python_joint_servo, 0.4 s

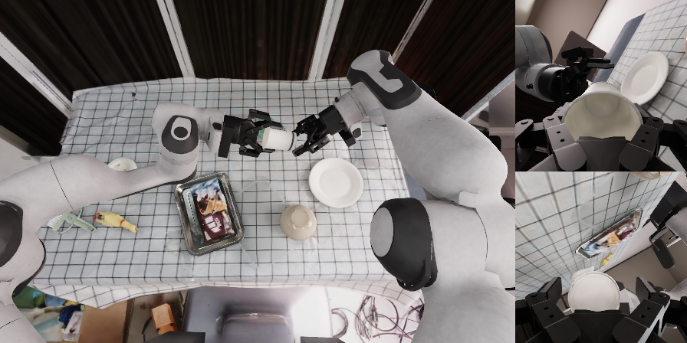R joints -9 50 5 -77 48 86 34, 620 -106 163, -38 81 -44, -85 -13 51, 85. L joints 48 79 -73 -105 -6 144 116, 629 -55 184, -3 -96 -27, -51 24 -83, 66. Camera 222 -24 885, 39 2 -92, 4 -100 -1
right.servo_j([-0.157, 0.874, 0.081, -1.336, 0.838, 1.492, 0.602])
right.gripper.move(0.085)
left.servo_j([0.842, 1.384, -1.267, -1.830, -0.107, 2.505, 2.018])
left.gripper.move(0.066)

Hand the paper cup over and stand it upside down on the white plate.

right.servo_j([-0.154, 0.861, 0.072, -1.358, 0.848, 1.496, 0.596])
left.servo_j([0.843, 1.369, -1.265, -1.840, -0.103, 2.511, 2.010])
